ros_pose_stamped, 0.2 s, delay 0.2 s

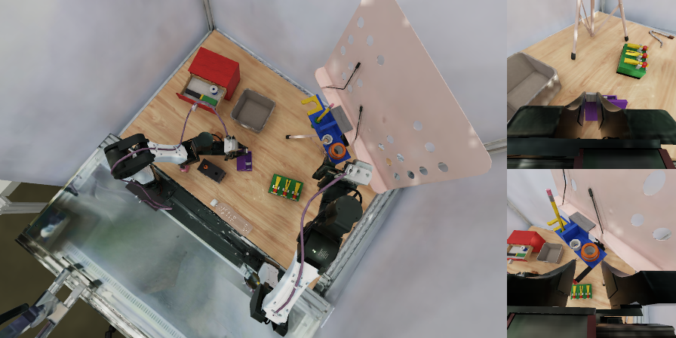R 411 -226 434, 93 28 -25, 29 -96 0, 53. L 343 52 93, 61 -76 -21, -78 -62 0, 20. Camera 170 -107 1087, 13 8 -99, 60 -80 1
right_pose: {position: {x: 0.4106, y: -0.2264, z: 0.4337}, orientation: {x: -0.781, y: -0.115, z: -0.607, w: 0.092}}
right_gripper: {position: 0.0527}
left_pose: {position: {x: 0.3426, y: 0.0515, z: 0.0932}, orientation: {x: 0.701, y: -0.338, z: 0.566, w: 0.272}}
left_gripper: {position: 0.0200}

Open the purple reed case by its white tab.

right_pose: {position: {x: 0.4105, y: -0.2264, z: 0.4337}, orientation: {x: -0.781, y: -0.115, z: -0.607, w: 0.092}}
right_gripper: {position: 0.0516}
left_pose: {position: {x: 0.3411, y: 0.0628, z: 0.1019}, orientation: {x: 0.645, y: -0.312, z: 0.630, w: 0.299}}
left_gripper: {position: 0.0079}
